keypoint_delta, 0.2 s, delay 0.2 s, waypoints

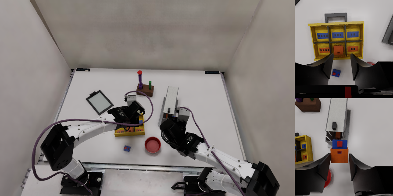R 129 801 382, 9 48 87, 99 7 -15, 41. L -104 854 420, -3 80 60, 100 2 3, 44. Camera 968, -1 83 56, 100 1 0

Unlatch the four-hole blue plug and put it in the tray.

R457492476442424499359415530 L483372506542525421557534461
